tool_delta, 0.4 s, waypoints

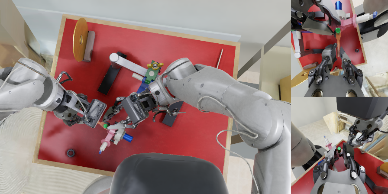R -104 1048 103, -86 12 -49, -49 -2 87, 19. L -158 1082 122, 52 82 -24, -46 3 -89, 7. Camera 1255, 0 99 17, 100 0 0

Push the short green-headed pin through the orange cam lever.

R515493490501505492517 L500500500500500500493
